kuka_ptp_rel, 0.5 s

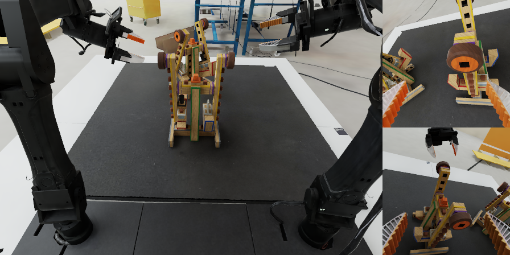R joints -4 90 99 -77 -70 -87, 325 -174 406, 28 91 -31, 92 -17 34, 82. L joints 7 105 105 -66 63 85, 409 174 337, 25 -87 -41, -94 -13 -31, 81. Camera -218 11 557, 77 0 -64, 1 -100 1

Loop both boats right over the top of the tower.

R: PTP_REL {A1 1.97, A2 5.57, A3 0.22, A4 4.59, A5 3.50, A6 -6.01}
R: GRIP(81.1)
L: PTP_REL {A1 -1.36, A2 -1.90, A3 -2.94, A4 3.73, A5 -1.96, A6 4.32}
